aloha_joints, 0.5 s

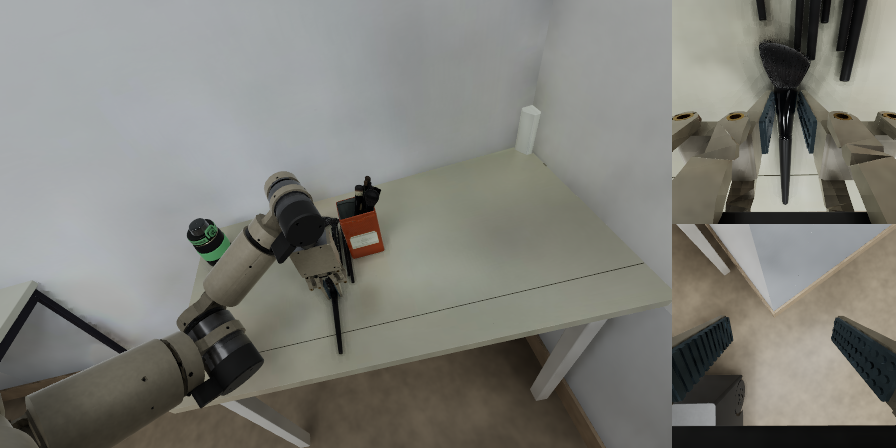R joints 117 -88 68 83 -11 -59 -154, 450 -433 -202, 41 -2 -91, -1 -100 2, 76. L joints 7 94 -59 -72 -26 120 -71, 556 354 15, 0 0 -100, 57 -82 0, 20. Base. Head 32 50. Camera 297 22 624, 51 49 -70, 48 -84 -25
[0.118, 1.638, -1.031, -1.257, -0.462, 2.097, -1.242, 0.26, 2.049, -1.541, 1.185, 1.443, -0.187, -1.035, -2.684, 1.00, 0.000, 0.000, 0.000, 0.560, 0.870]

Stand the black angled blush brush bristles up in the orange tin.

[0.084, 1.637, -1.037, -1.291, -0.489, 2.162, -1.272, 0.00, 2.048, -1.541, 1.185, 1.443, -0.187, -1.035, -2.684, 1.00, 0.000, 0.000, -0.001, 0.557, 0.870]
